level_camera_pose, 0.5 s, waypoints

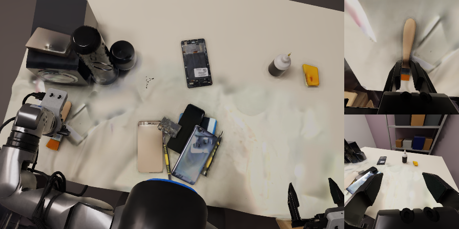R 296 768 -7, -13 26 96, 99 4 12, 82. L -305 948 149, -3 100 7, 97 5 -22, 19. Camera 965, 0 98 19, 100 0 0
R574692248487526596599504512082 L424737287497600507597505478019

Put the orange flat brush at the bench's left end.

L423738287496600507597505477031
